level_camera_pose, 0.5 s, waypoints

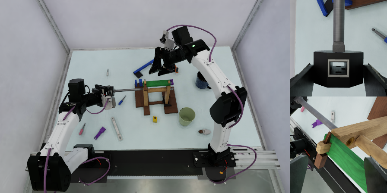R 30 700 540, -74 65 19, 67 66 33, 59. L -199 780 479, 72 45 53, 5 73 -68, 50. Camera 961, -2 87 50, 100 3 0
R507675385426565519567566533059 L450695370572545553505573432050

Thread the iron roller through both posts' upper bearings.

R507675385426565519567567533060 L452695370572544553505573432008
